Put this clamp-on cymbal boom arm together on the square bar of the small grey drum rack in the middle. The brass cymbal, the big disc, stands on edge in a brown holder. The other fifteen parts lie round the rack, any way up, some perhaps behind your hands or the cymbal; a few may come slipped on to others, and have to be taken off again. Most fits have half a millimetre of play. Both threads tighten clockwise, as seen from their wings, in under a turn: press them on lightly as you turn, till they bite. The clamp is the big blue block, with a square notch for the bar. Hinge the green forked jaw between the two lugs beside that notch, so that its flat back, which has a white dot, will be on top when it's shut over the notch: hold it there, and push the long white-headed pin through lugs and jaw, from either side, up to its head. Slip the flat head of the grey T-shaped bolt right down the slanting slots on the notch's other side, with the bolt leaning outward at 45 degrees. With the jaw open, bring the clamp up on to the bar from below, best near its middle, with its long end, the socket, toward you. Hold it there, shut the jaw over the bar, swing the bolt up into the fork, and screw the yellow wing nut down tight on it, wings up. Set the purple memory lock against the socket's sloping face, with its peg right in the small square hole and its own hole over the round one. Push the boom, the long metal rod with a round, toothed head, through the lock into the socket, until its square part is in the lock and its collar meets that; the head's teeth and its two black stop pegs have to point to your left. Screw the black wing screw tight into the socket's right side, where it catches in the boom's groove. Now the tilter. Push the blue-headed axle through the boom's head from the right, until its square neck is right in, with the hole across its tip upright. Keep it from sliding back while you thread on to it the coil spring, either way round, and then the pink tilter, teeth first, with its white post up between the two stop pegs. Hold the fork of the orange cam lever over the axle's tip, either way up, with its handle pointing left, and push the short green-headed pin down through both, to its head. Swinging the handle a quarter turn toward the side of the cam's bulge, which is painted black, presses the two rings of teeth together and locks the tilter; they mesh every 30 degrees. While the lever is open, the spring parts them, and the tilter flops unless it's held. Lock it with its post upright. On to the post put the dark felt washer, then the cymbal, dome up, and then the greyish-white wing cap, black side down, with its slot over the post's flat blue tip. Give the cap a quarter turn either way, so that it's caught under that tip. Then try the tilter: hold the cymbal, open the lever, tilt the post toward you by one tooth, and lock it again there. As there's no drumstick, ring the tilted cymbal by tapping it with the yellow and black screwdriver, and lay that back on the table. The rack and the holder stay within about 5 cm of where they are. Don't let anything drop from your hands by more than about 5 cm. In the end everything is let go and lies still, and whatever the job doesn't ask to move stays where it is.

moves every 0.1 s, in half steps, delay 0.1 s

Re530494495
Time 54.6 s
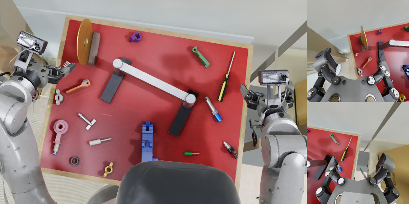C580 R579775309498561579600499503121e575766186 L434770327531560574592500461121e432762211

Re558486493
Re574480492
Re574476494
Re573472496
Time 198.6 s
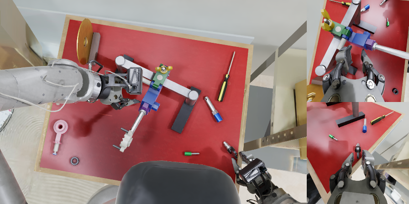C580 R563807259446541574581501559024e631708214 L491787300571570501499502400025e416674275

R495502507
R499500504
R499498504
R499498504
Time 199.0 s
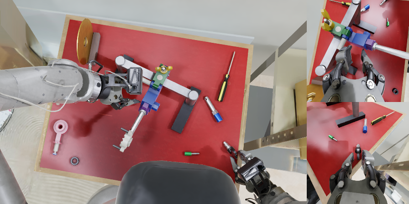C580 R562808260446541574581501559024e630709215 L491787300571570501499502400025e416674275

R499498504
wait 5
R500500500500500498476
R500500500500500498476
R500500498500500500486
R499502496500500500494
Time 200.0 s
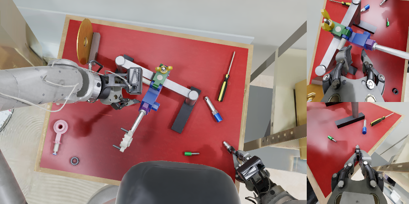C580 R562807261447541574581500559006e630709215 L491787300571570501499502400025e416674275

R499502496498500500494
R500502498498500500494
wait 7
R496476501505498497494
R493452504509496496494
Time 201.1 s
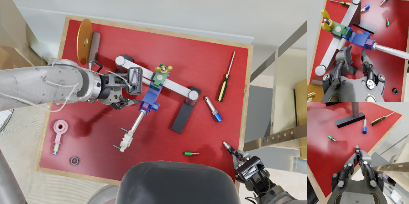C580 R562807261446542574581500559006e630708215 L491787300571570501499502400025e416674275

R481448517521492491494
R475458524531488485494
R464466522533484484494
R462468521533482484494
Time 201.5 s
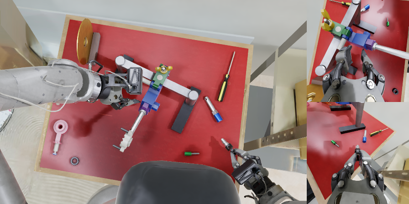C580 R558799263445535576576483563006e631706215 L491787300571570501499502400025e416674275

R462470521533482484494e490512521
R462474521533484484494e491514516
R466478522531486485494
R464480520531484483494
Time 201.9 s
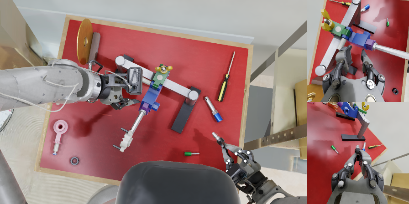C580 R551793267440524576565460564006e629709220 L491787300571570501499502400025e416674275

R464482520533484482494
R462482521533482484494e488516519
R461486519533482484494e490518512
R469484525533486484494
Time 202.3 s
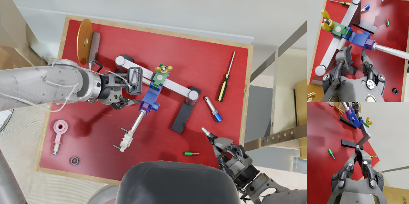C580 R544790271433515573552438560006e626711225 L491787300571570501499502400025e416674275

R466488522533484482494
R466486524533486482494e501524485
R470490523533488484494
R472492523533486484494
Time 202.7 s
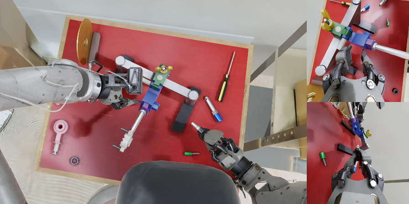C580 R537788275427507568536420548006e625715225 L491787300571570501499502400025e416674275

R468494522533486484494
R466494524533486484494
R466496522531484485494
R466498522533484484494
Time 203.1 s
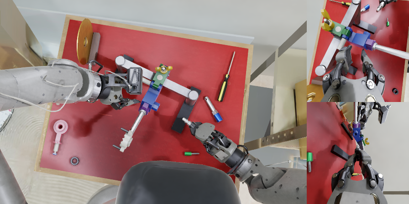C580 R531787278420502561522407531006e622719227 L491787300571570501499502400025e416674275

R464498522533484484494e486526503
R464502524533486484494e487530499
R469506525531488485494
R470508521528488486494
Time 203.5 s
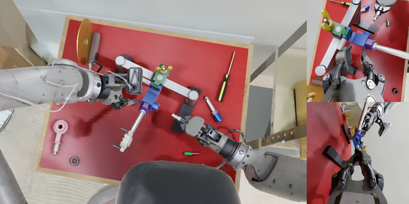C580 R524787282414499551507401510006e619723229 L491787300571570501499502400025e416674275

R476504513520490489494e491522496
R482500510513494495494e497522484
R488500511508498498494
R488502509505498497494
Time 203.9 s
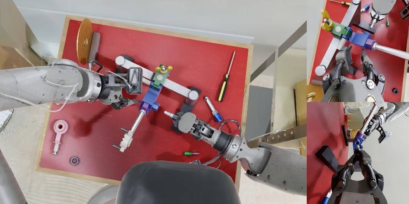C580 R520788285411498546501400498006e617727229 L491787300571570501499502400025e416674275

R485500507507496496494
R486498509508496498494e495518489
R486498511508498498494e497520484
R490500508506498499494
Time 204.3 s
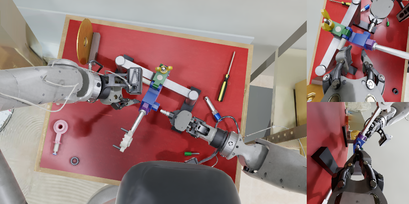C580 R517789286410499544499400494006e616729229 L491787300571570501499502400025e416674275

R497502505
R497498503
R498496502
R498496502
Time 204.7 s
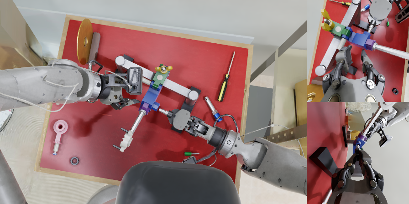C580 R516789287410499543498400492006e615731228 L491787300571570501499502400025e416674275

R498496502
hold
R498496502
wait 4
R500500502500502500494
R501500504500504500494
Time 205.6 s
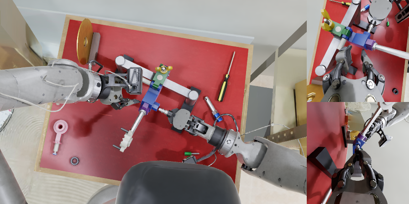C580 R516789287410498543498400492006e615731228 L491787300571570501499502400025e416674275

R497500505
R490500502e499512486
R488498503e499516486
R493500504
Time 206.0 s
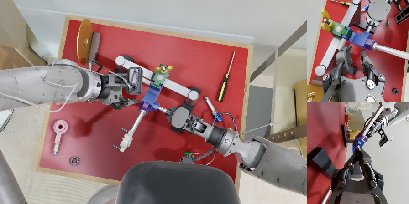C580 R514788288410498544498400491006e615732228 L491787300571570501499502400025e416674275

R493502504
R491502504
R489500505
R491500504e497514488
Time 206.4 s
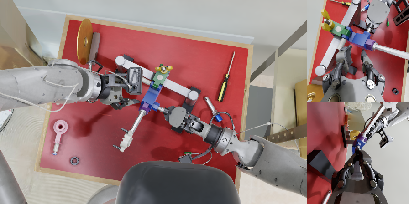C580 R513788289410498544498400492006e614733227 L491787300571570501499502400025e416674275

R489500505e497516486
R491500504
R491500504
R491500504
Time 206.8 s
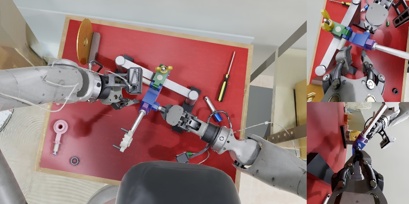C580 R511788290410498544498400492006e613735226 L491787300571570501499502400025e416674275

R494500501
hold
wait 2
R498500500485502507494
R498500500469500515494
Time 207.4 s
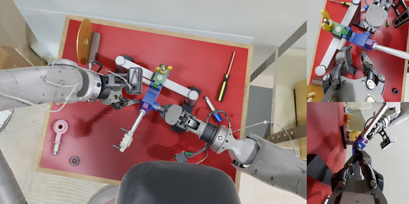C580 R510789291411498545499400494006e613736227 L491787300571570501499502400025e416674275

R498500500463500517494
R498500500465500516494
R500498500465500516494
R502500500465500516494e505506485
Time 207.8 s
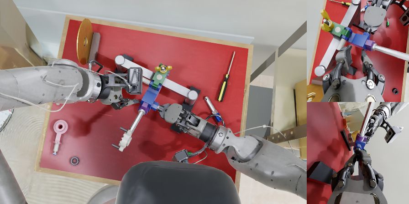C580 R510789291411499545511402519006e613736226 L491787300571570501499502400025e416674275

R502500500463500518494e502508483
R502500500463500518494
R502500500465500516494
R504498499465500516494
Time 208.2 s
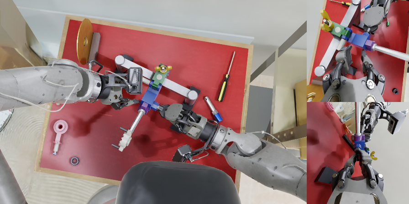C580 R509789291411500545522413544006e613736225 L491787300571570501499502400025e416674275

R504498499463500518494
R504500499465500518494
R504500499465500518494
R504500499465500518494
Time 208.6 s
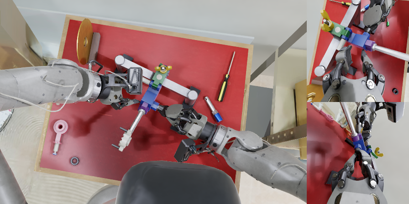C580 R509789291410501544532431565006e614737224 L491787300571570501499502400025e416674275

R504500499465500516494
R504500499465500516494
R504500499463502518494
R504500499463502518494
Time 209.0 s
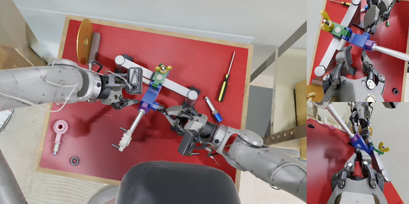C580 R509789291410501544539455581006e614737223 L491787300571570501499502400025e416674275

R504500499465500518494
R504500499465500516494
R504500499465500516494
R504500499465500518494
